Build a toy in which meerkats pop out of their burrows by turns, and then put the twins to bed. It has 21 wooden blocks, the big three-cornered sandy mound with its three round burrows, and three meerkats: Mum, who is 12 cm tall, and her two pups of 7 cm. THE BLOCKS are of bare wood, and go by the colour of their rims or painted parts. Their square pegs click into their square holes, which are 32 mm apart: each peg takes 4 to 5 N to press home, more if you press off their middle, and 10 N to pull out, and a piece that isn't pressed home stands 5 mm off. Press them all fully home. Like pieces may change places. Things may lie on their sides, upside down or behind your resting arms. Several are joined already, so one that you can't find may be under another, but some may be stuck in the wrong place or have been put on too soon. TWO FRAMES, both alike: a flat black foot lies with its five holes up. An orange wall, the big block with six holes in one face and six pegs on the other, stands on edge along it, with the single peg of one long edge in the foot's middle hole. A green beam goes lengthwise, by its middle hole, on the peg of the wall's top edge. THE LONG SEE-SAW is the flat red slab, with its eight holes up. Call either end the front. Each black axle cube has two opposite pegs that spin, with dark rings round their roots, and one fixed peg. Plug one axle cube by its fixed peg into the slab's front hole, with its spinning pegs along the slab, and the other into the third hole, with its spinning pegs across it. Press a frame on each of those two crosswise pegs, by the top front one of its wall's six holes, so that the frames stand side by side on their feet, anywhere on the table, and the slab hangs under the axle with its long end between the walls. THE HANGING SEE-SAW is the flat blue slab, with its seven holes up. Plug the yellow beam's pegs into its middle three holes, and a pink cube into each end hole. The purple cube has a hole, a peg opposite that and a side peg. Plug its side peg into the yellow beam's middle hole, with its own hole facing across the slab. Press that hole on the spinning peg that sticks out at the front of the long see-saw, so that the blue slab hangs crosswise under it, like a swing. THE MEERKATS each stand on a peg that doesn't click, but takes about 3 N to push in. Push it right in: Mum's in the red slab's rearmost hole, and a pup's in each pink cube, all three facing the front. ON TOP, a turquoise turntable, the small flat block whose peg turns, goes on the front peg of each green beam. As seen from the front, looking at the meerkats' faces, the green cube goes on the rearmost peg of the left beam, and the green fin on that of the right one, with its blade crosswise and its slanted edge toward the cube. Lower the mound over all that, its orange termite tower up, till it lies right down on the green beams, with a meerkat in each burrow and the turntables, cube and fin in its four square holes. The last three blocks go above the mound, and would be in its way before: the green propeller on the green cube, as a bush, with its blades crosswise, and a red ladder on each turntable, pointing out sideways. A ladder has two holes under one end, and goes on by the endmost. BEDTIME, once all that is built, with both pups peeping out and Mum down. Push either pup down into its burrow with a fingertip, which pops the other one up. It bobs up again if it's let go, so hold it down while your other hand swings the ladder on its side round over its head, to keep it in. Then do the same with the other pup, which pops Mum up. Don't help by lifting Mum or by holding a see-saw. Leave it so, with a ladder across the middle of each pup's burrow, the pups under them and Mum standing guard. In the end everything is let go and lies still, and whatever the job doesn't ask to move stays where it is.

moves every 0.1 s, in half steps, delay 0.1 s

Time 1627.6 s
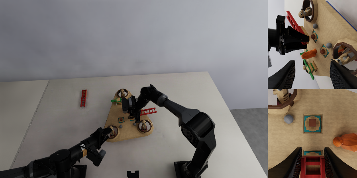C553 R492686344456589493483499599031 L468668313560550563458586471050

hold
R497504500499500502490
R497510500
R498514499498500503490
R501520498
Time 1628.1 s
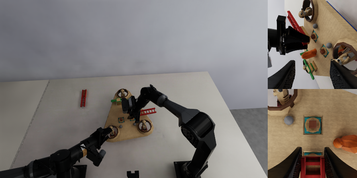C553 R492686344455589493483499598031 L468668313560550563458586471050

R502516501
R503510502
R502504504
R502504504
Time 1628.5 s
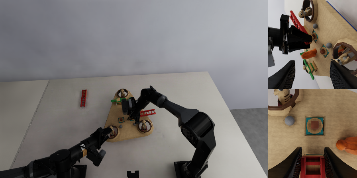C553 R491688343454588492482499598031 L468668313560550563458586471050

R502504504
R502504504
R502504504
R502504504
R503502502
R503502502
hold
